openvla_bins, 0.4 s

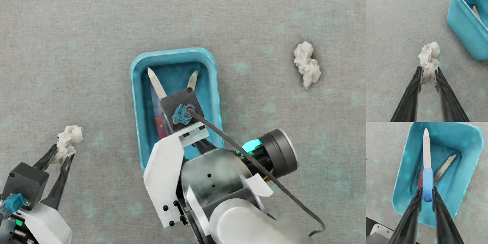R 0 14 628, -27 -44 86, 91 -40 8, 12. L -130 39 652, 31 -72 62, 92 40 0, 17. Camera 707, 0 -2 -100

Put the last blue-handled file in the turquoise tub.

129 127 158 128 128 128 57 125 119 158 125 124 116 3
